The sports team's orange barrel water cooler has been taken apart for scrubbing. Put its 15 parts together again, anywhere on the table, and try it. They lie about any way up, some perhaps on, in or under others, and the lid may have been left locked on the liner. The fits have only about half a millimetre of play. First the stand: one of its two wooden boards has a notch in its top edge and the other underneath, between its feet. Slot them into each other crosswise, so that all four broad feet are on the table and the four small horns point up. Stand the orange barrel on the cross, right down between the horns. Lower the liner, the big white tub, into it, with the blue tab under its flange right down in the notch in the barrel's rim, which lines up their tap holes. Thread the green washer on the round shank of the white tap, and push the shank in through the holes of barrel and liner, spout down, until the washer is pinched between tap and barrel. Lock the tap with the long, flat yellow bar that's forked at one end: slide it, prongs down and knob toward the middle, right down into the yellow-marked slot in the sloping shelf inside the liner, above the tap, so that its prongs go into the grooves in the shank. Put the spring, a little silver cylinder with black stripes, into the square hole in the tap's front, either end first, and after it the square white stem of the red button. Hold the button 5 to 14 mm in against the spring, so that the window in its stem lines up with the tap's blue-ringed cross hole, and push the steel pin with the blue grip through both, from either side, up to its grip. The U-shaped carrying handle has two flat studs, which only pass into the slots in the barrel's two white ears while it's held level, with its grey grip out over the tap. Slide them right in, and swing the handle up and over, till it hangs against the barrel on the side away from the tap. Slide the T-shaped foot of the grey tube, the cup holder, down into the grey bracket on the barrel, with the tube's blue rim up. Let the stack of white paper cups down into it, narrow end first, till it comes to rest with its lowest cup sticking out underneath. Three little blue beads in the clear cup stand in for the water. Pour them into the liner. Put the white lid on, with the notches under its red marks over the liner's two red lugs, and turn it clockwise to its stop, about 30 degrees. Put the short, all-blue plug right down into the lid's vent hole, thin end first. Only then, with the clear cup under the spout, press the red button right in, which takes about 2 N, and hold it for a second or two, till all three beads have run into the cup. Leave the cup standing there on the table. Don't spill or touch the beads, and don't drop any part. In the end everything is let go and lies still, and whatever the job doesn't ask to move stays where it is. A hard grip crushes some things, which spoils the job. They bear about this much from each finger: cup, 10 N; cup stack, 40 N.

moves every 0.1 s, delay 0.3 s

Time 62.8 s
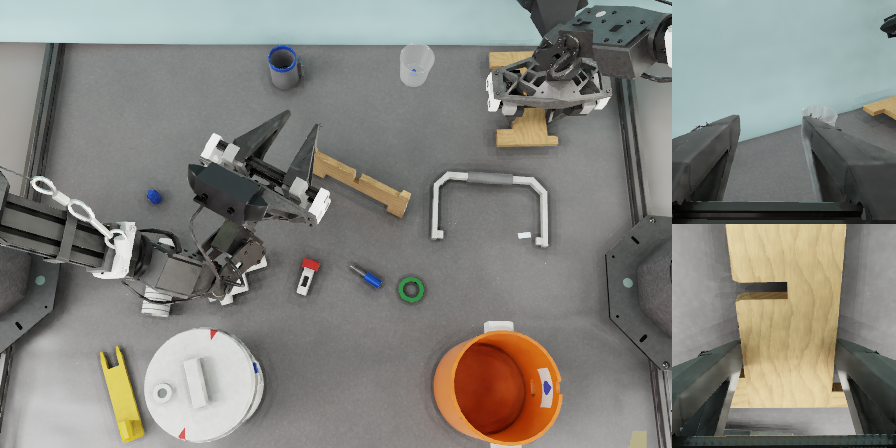C574 R571692344506599508599493511047 L488658327548496588588499452034

R487449472524464491490 L470486487491505504500
R482452473524465491490 L467483484490506504500
R476457475524466490490 L462477478487507505500
R471459476525466491490 L458473474485509506500
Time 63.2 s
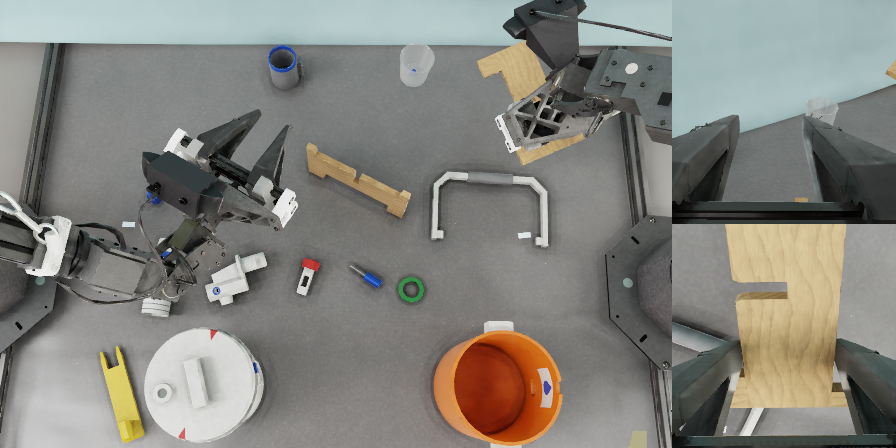C574 R567675334506594535586478545047 L480653324552504585586497448034

R464463479525465491490 L462471470482510506500
R459464480525466492490 L467472468480511506500
R451467483525466492490 L478475467480512506500
R445469484525466492490 L487474467480511505500
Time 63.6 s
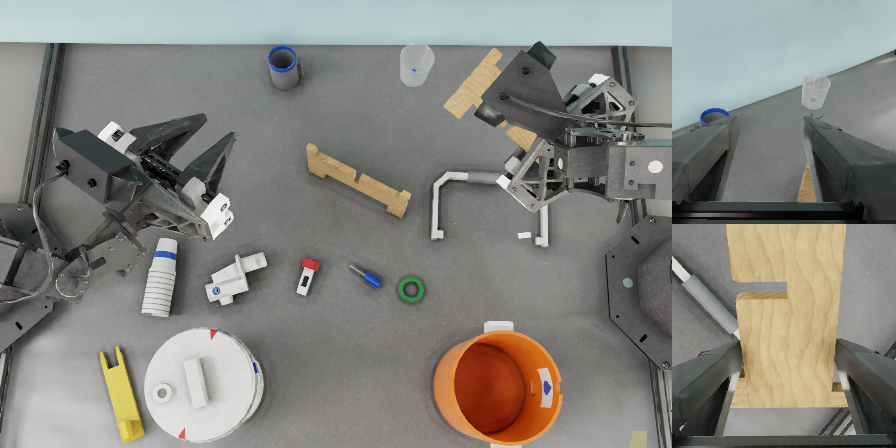C574 R557662323494580560555452568047 L466641316559520578580492441034

R439474485525465492490 L500478469480511506500
R435476486524465493490 L509480470480512506500
R433481488523467494490 L520486474480511505500
R433483491521469494490 L529490478480511505500
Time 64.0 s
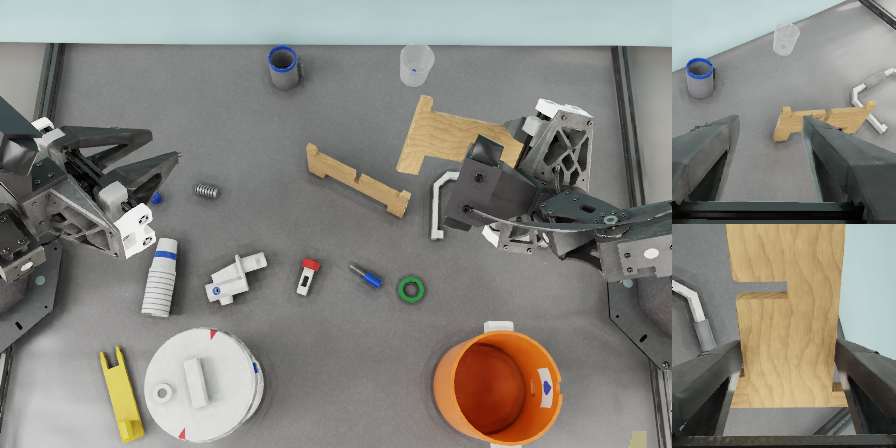C574 R537653314469560574511425565047 L458630304567544559572481433034

R441486494518475496490 L542498484481511505500
R450488496515480497490 L552505488481510505500
R470490501509489499490 L558513494482509505500
R485490505504496501490 L561517499483509504500
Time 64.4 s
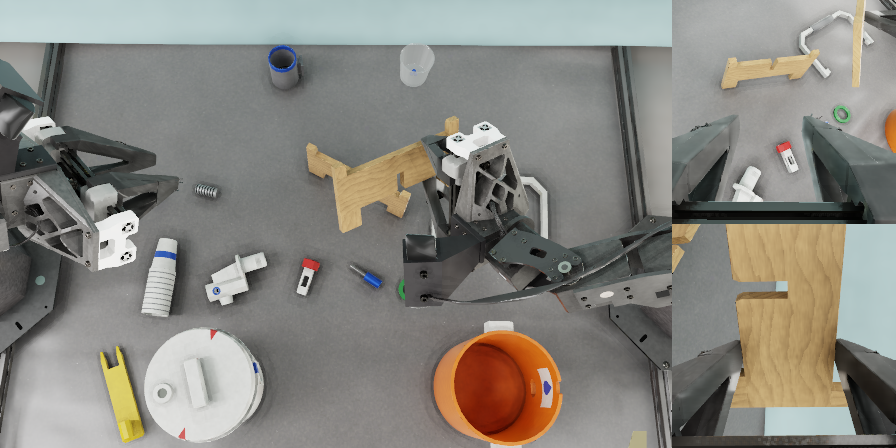C574 R516650309446547570482412545047 L467627297571560537564469429034

R493491508502501502490 L553519501487506502500
R495491509501502503490 L544519504491503500500
R495491508501502503490 L528512501495502500500
R496491508500502503490 L517505501
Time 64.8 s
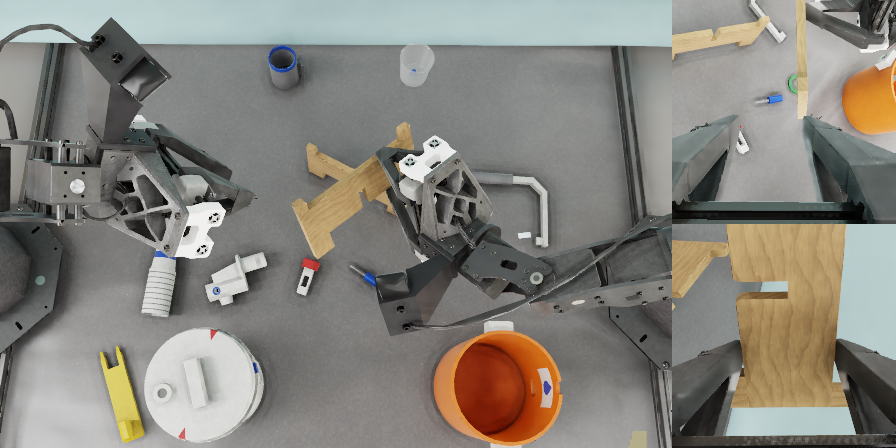C574 R512650307441544567477411538047 L484632297569569520559460430034

R497494506500502502490 L510502502
R498497503 L508502502
R499498501 L508501502
L508501501
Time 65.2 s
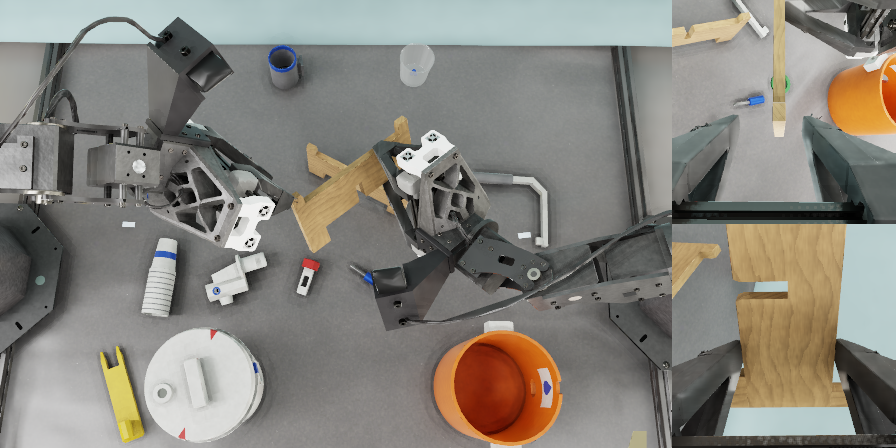C574 R511648309441543569479410538047 L488634297569570516559458431034

L506500502
L503500501
hold
hold
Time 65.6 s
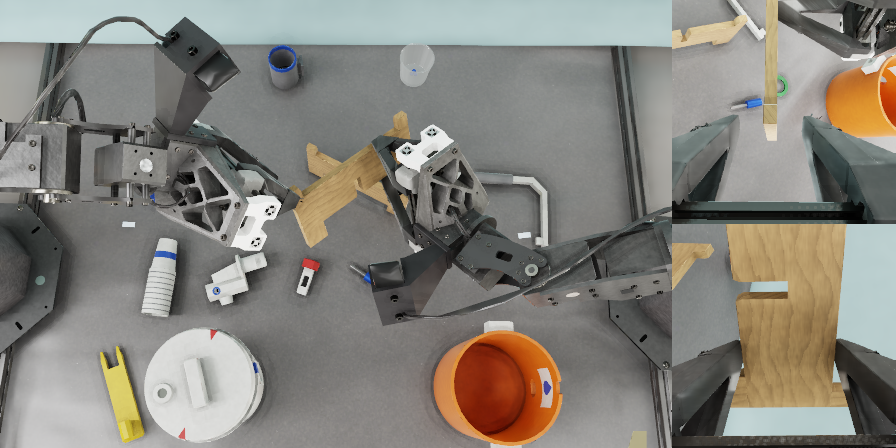C574 R510648309441543569479410538047 L489634297570570516558458430034

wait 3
L508508503500500500492
L516516506501501500493
L518519506
L516517504
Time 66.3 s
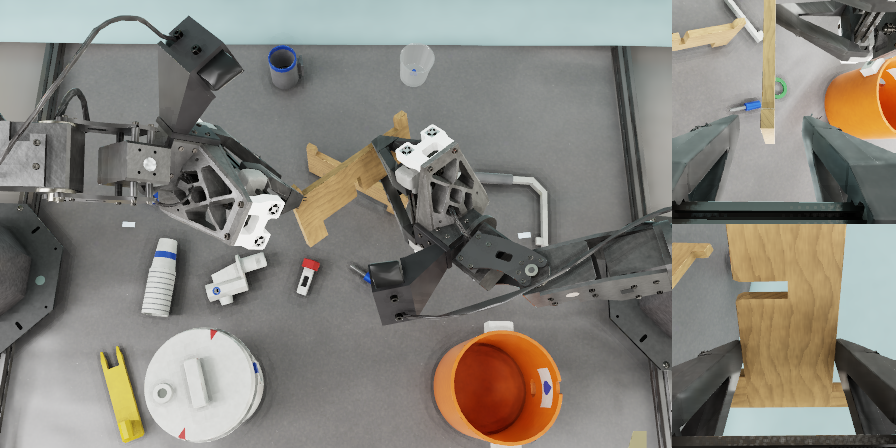C574 R510647310441543569479410538047 L490635297570570516558458430031

L512511502
L508507501
L504502502
hold
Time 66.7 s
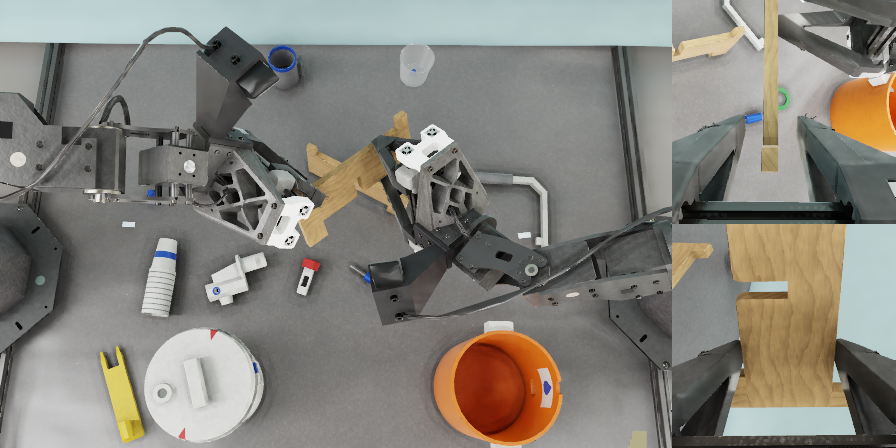C574 R510647310441543569479410538047 L496641299570570516558459429027

hold
hold
hold
L500500500500500499473
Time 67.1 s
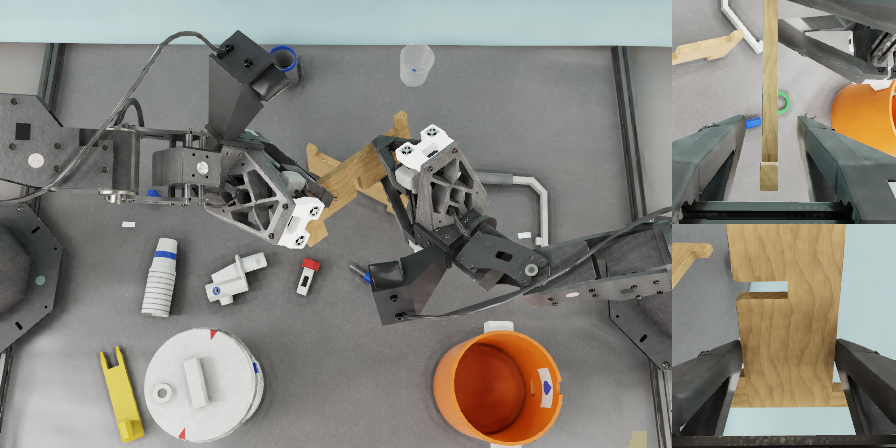C574 R510647310441543569479410538047 L497642299570570516558459430027

L500500500500500500473
L499500500500500500487
L499500500500500500494
L499501500500500500494
L499500500500500500494
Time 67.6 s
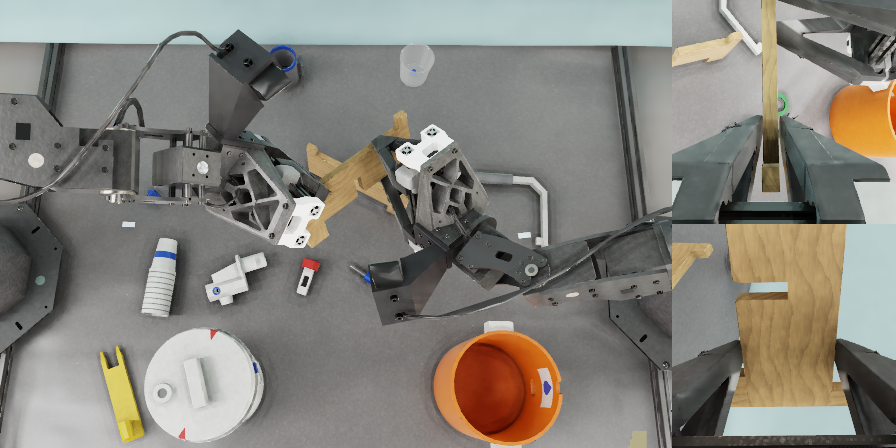C574 R510647310441543569479410538047 L497642299570569516557458429008

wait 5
R500500500500500500514
R500500500500500500508
R500499500500500500505
hold
hold
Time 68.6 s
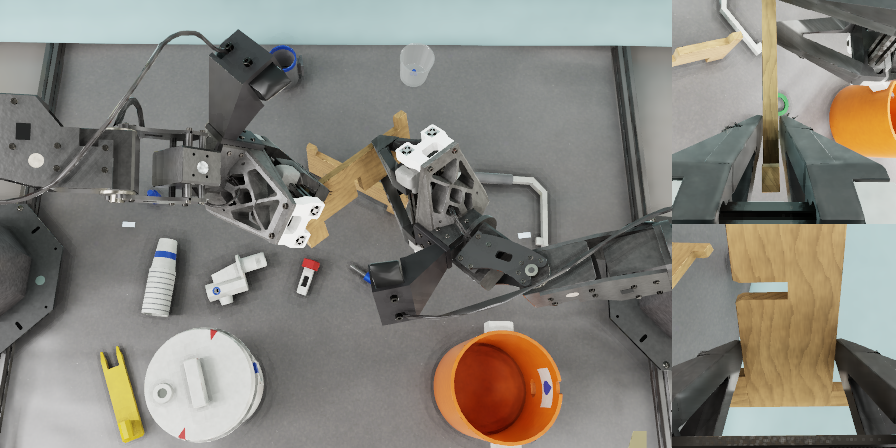C574 R510648309441543569479410538055 L497642299570569516557458429008

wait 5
R507495492
R515489483
R529486477
R540489477
R545496485
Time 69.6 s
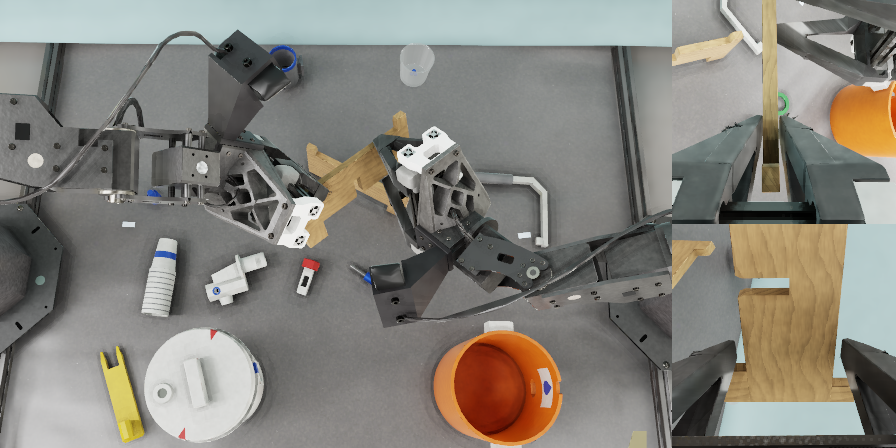C574 R512646307442543569479410538055 L497642299570569516557458429008

R544501491
R529504498 L503513505504495504494
R514504500 L505525510509490507494
R506505502 L508537512513488511494
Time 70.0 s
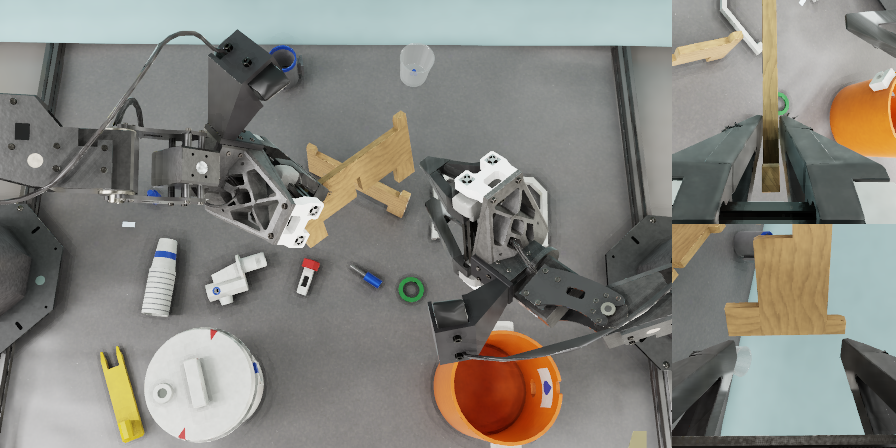C574 R525642300441542568480410538055 L497642299570569516557458429008

R504505502 L511538511515488512494
R504505502 L512536513515488512494
R504505502 L512536514515487511494
R503503501 L511535514515487511494
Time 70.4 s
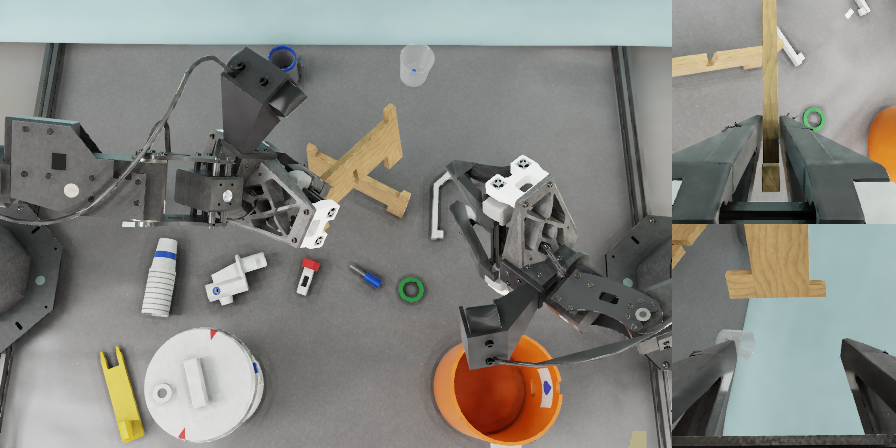C574 R528642299441542569480410538055 L498652304559573534572473436008

R501502501 L511535513515487511494
L509533509512490509494
L507531507509493506494
L506518502505497502494
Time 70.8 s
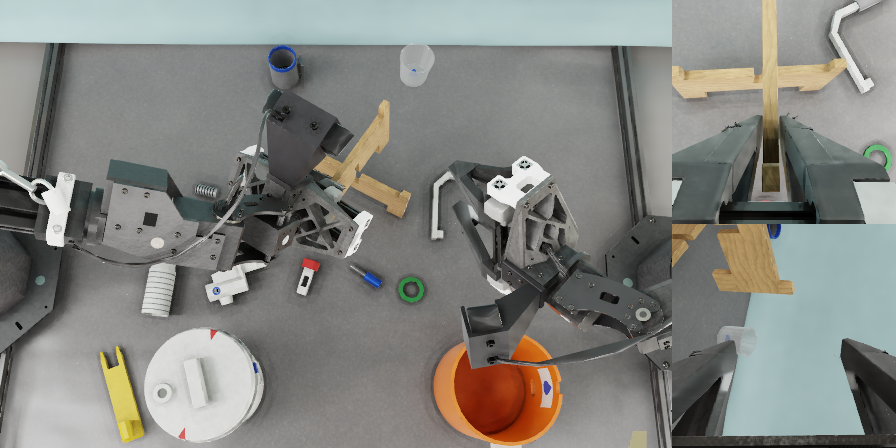C574 R529643300441543569479410538055 L501666310541573555584494446008

L504507500
L504500498
L504499498
L503500498
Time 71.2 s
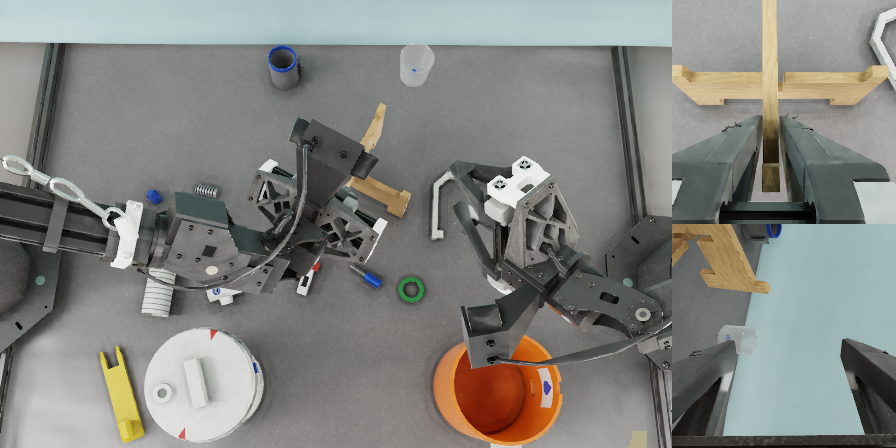C574 R529643300441543569479410538055 L502673312533571562587502451008

L503499498
L502500498
L502499498
hold
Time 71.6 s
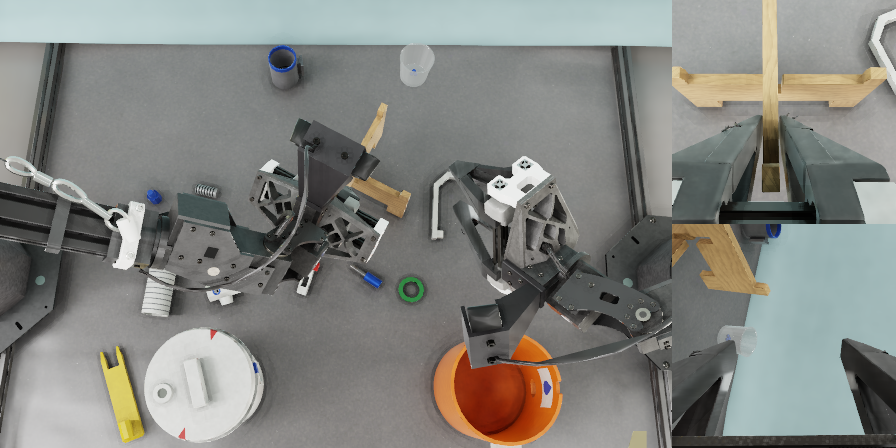C574 R529643300441542569479410538055 L503673311534571562587502451008

hold
hold
hold
L500503501
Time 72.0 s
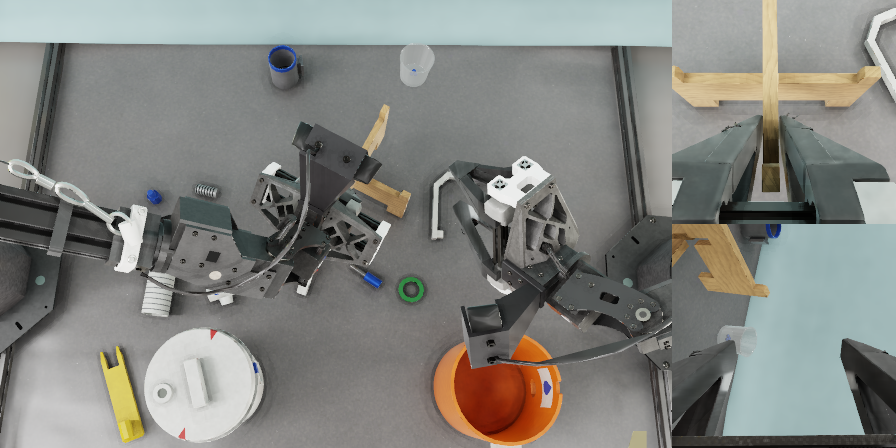C574 R529643300441542569479410538055 L503673311534570563587502451008

L500503501500501499494
L499504501
L498503501
L496503502
L496503502
L496502502
L497502502
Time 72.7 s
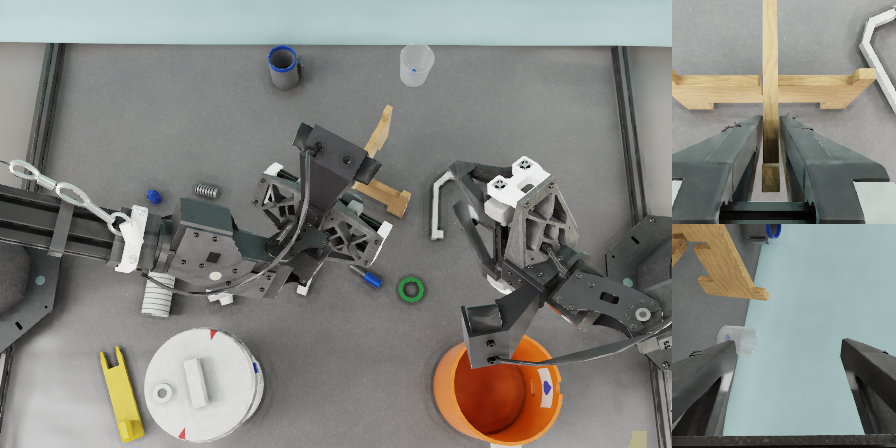C574 R529643300441542569479410538055 L504673311535570562587501450008

hold
hold
hold
hold
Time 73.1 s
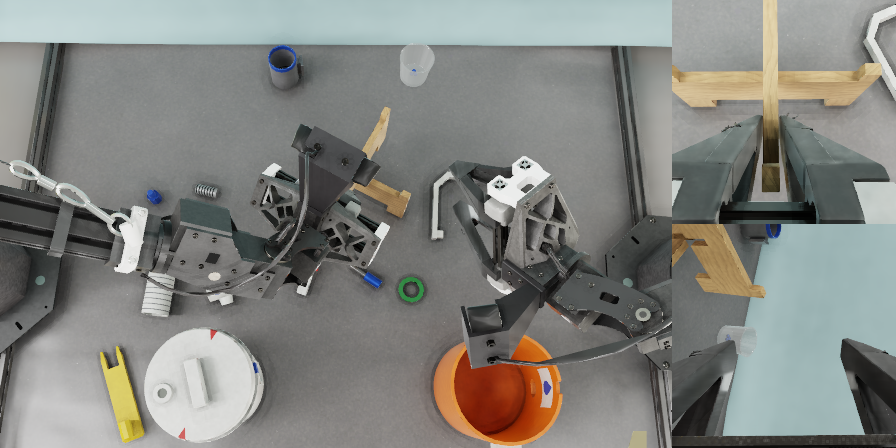C574 R529643300441542569479410538055 L503674311535570562587501450007

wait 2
L500503501
L500506501
L500508501
L500510500
L500512500
L500511500
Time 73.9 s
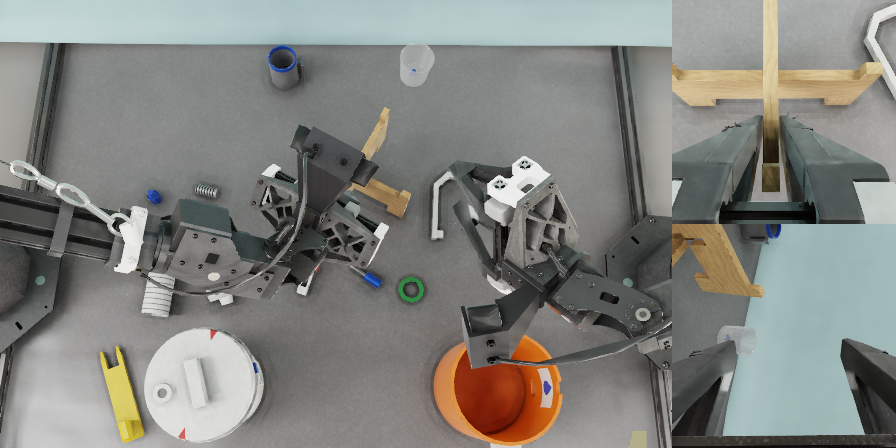C574 R529643300441542569479410538055 L503675311536570562587500450007

L500511500
L499513501
L499511501
L499508501
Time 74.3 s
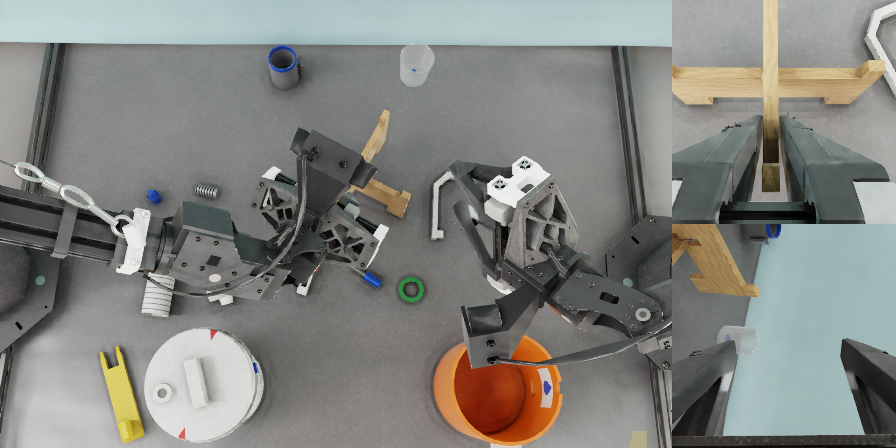C574 R529643300441542569479410538055 L503677311536570562587500450007

L499507501
L500506501
L500506501
L499506501
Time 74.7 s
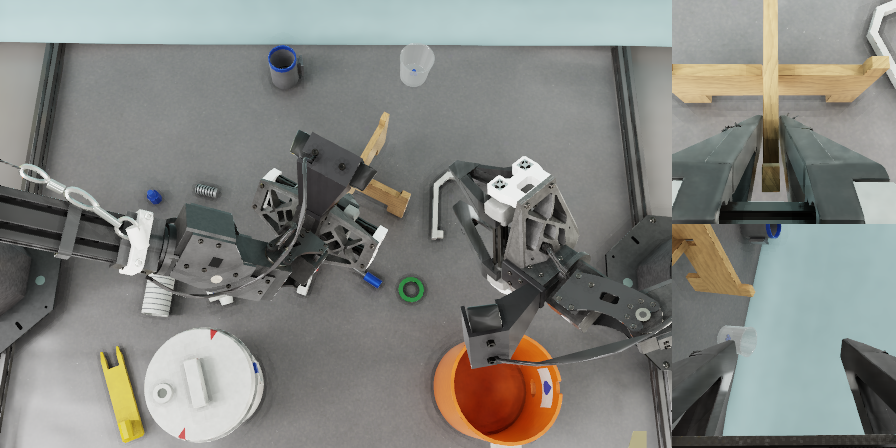C574 R529643300441542569479410538055 L503678311536570562587500450007

L500504500
L500502501
hold
hold
hold
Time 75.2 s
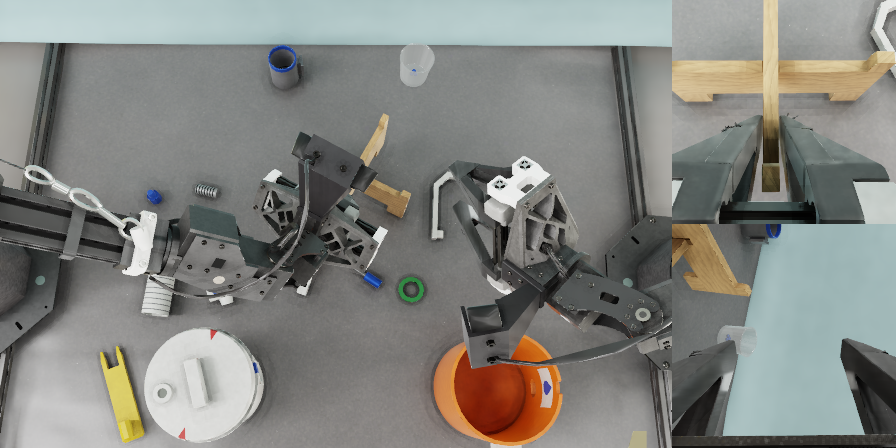C574 R529643300441542569479410538055 L503680311535570562587501450007

hold
L500503500
L501506500
L501506500
L500506500
L499504500
L499503499
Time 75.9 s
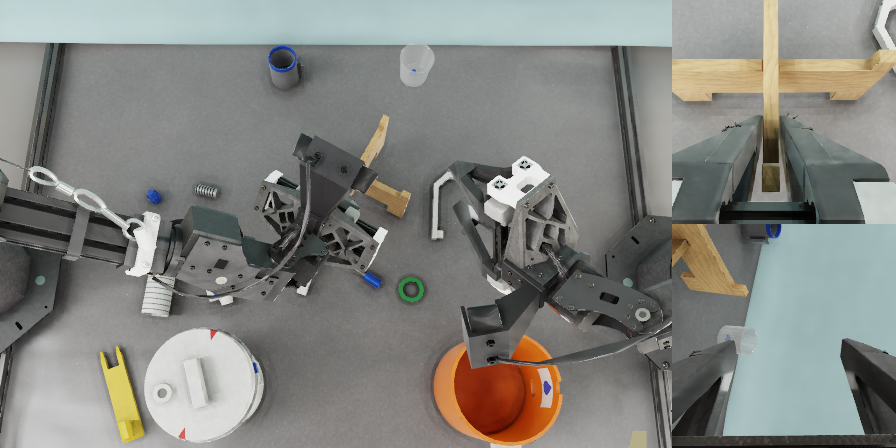C574 R529643300441542569479410538055 L503681311535570562587501450007

hold
hold
hold
hold
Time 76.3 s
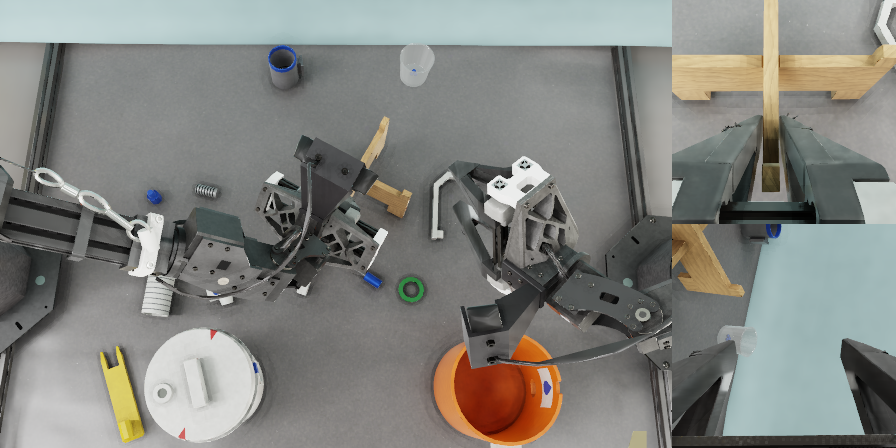C574 R529643300441542569479410538055 L503682311535570562587501450007

L499504499
L499508499
L500509499500500499494
L500507499
L499507499
L500508499
L500508499
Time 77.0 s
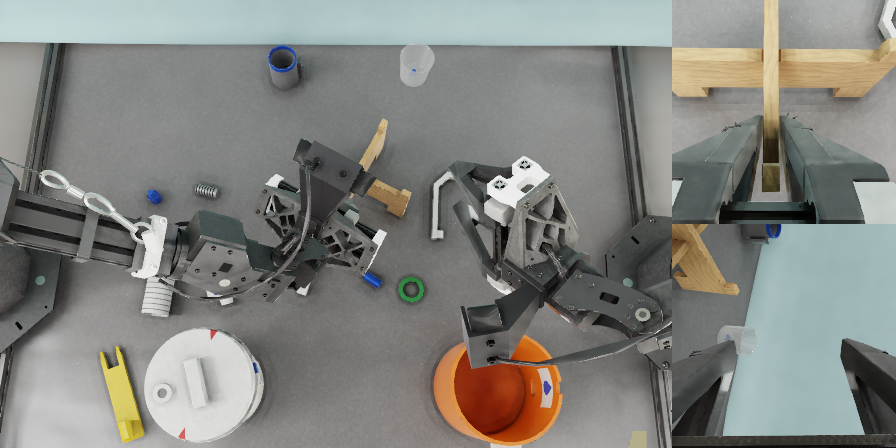C574 R529643300441542569479410538055 L503685311536570562587500450007

L499504499
hold
hold
hold
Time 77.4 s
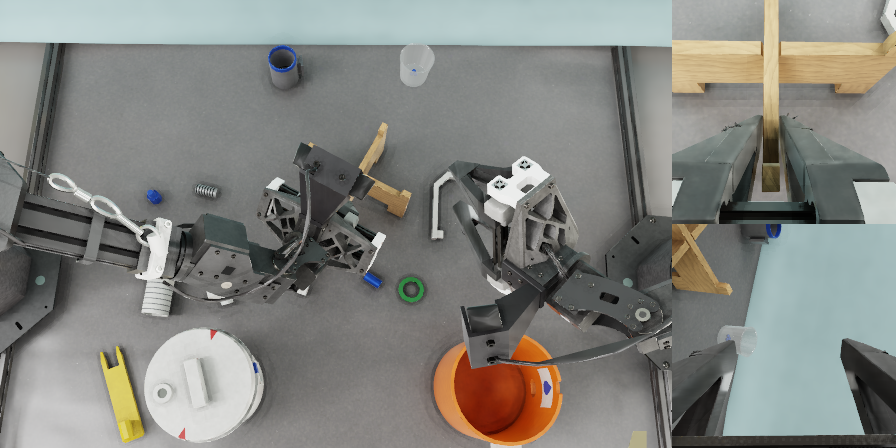C574 R529643300441542569479410538055 L503686311536570562587500450007

hold
L499501499
L499501499
hold
hold
L500500499500500500522
L500500499500500500522
L500500500500499500516
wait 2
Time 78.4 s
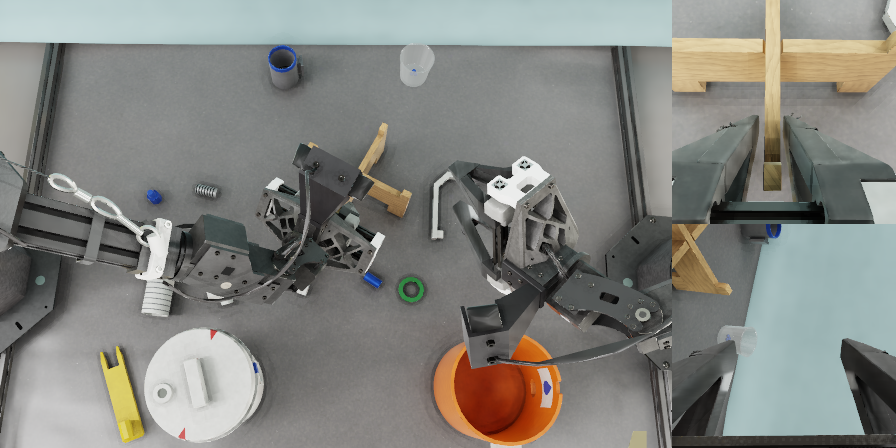C574 R529643300441542569479410538055 L503687311535570562587500450027

L502499500
L502499500
L502499499
L502498499
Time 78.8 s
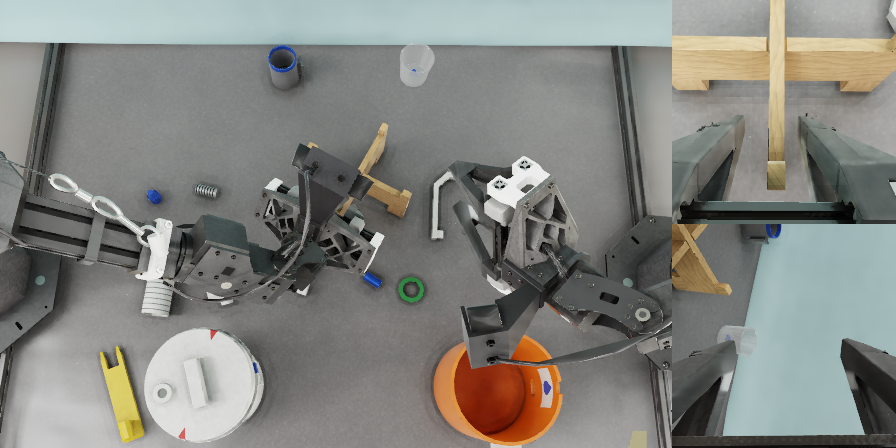C574 R529643300441542569479410538055 L503687312535570563587501451028

L502499499
L501498499
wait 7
R503506490492501495476 L497492494
R505511480485501489476 L493485488
R506515467478502484488 L491478482
R507517458473502481500 L488476481
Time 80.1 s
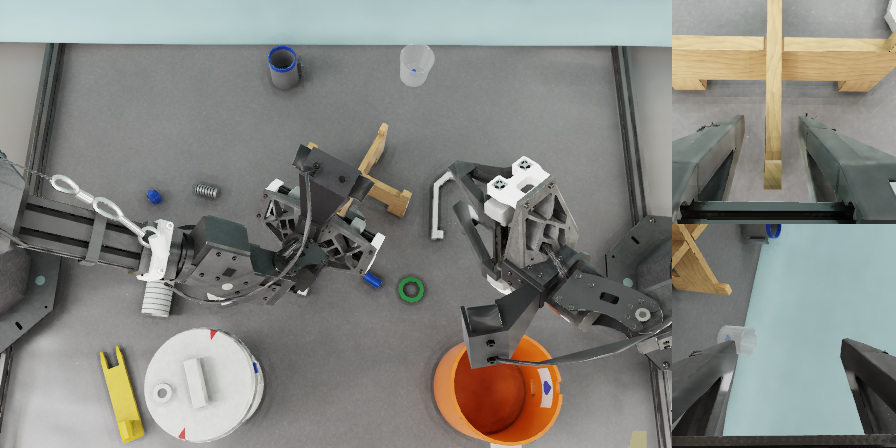C574 R530644299443546568477411540044 L503687311534570563587501451028

R509520454470502478500 L490485488
R509520452468503478500 L494492495
R509521453468504478500 L496498500
R509520454468504477500 L496500502
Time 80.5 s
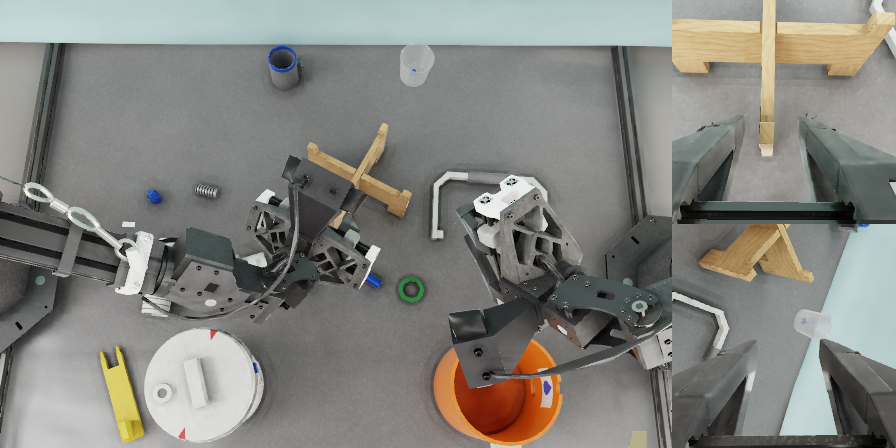C574 R534652285462579549458439567031 L501680304536569563587499451028

R508518456470503479500 L497498502
R507516459472503481500 L496499502
R504518469479502486500 L497499502
R502519477485501491500
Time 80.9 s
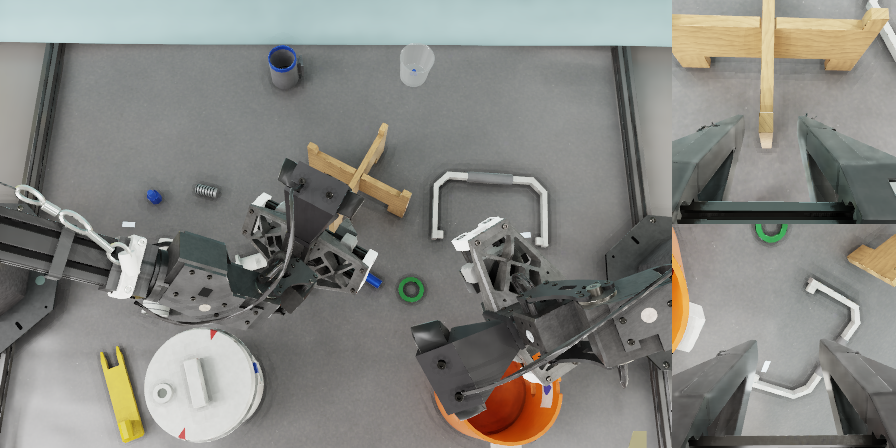C574 R537659272486597522451474583031 L500680304535570563587500451028

R499511486492500496500
R499505492496499499500
R499501495
R500501496
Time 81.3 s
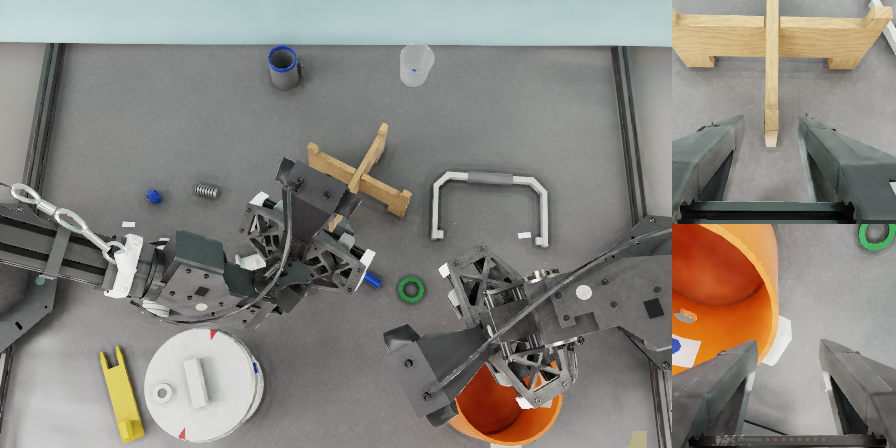C574 R539665265500600504452497588031 L500680304535570563587500451028

R500500496
R500500496
R500501497
R500501498
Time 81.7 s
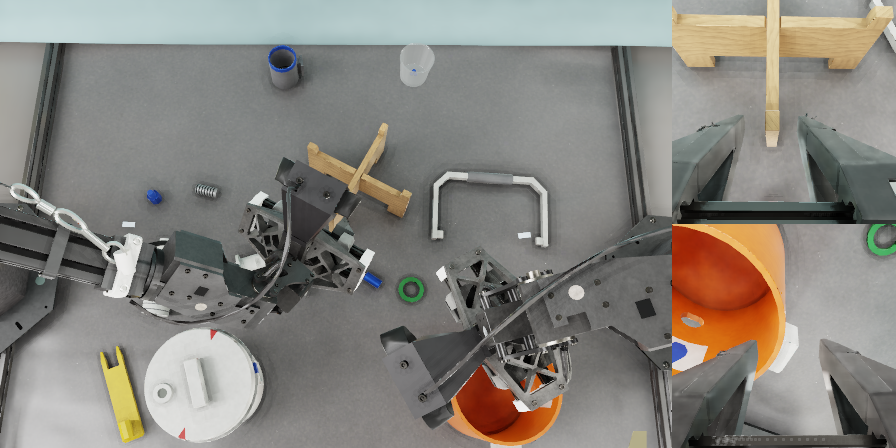C574 R539665264500600503452498588031 L499680304535570563587500451028

hold
hold
hold
R501512500500500499489
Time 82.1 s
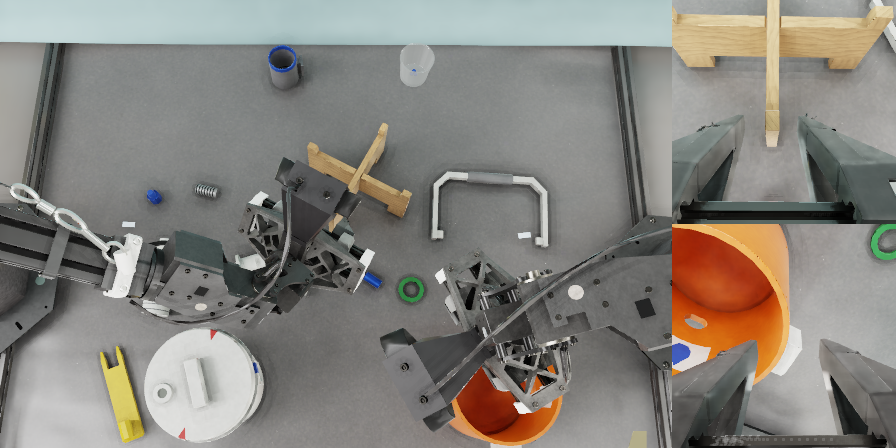C574 R539665264500600502451499587031 L499680305535570563587500451028

R501524499500500500489
R501528499500500500494
R500525500
R501518500
R501512500
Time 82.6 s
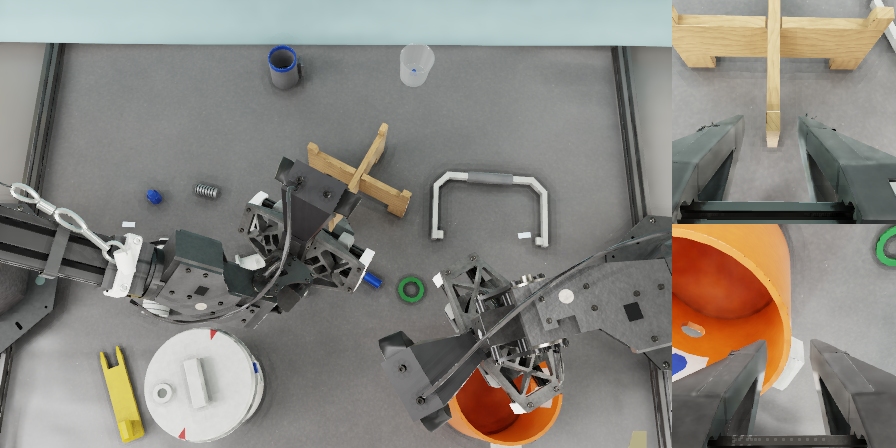C574 R539671263500600501451499587021 L499680305535570563587500451028

R501507500
R501504501
R501501500
R501501500
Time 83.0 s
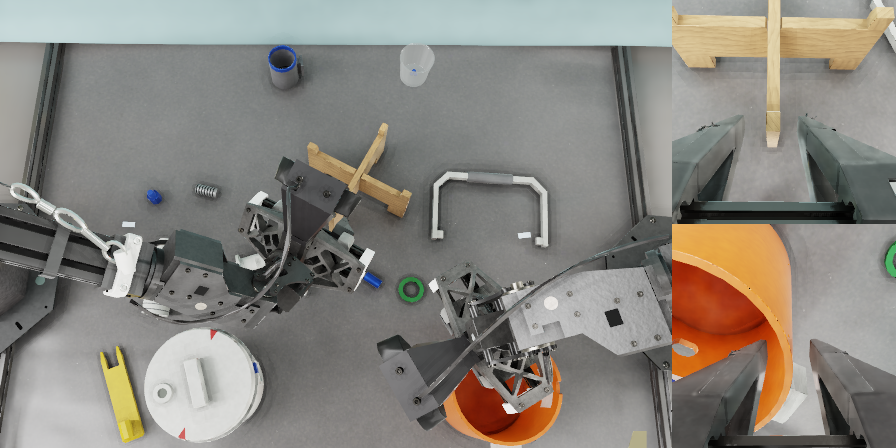C574 R539676263500600501451499587021 L499680305535570563587500451028

hold
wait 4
R500500500500500500479
R500499501500500500479
R500499500500500500492
